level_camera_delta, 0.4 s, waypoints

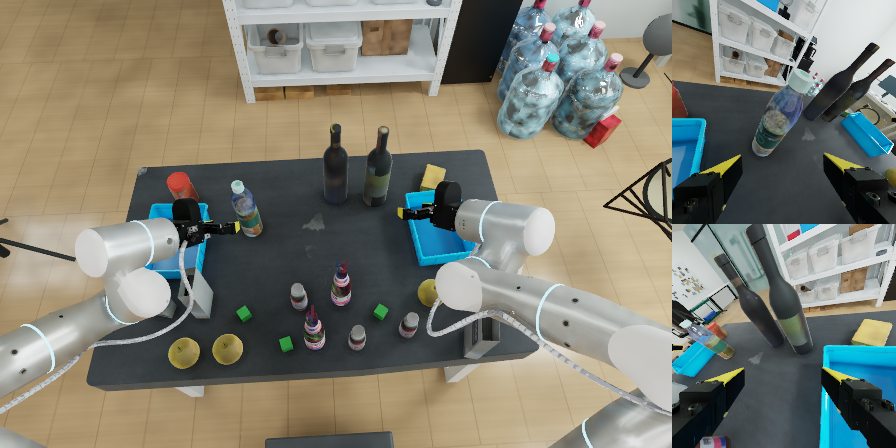R 207 1000 619, -58 59 57, 81 40 42, 85. L -306 1024 584, 48 64 60, 88 -40 -27, 85. Camera 1204, 0 87 50, 100 0 0

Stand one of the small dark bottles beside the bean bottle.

L535506473488507507488
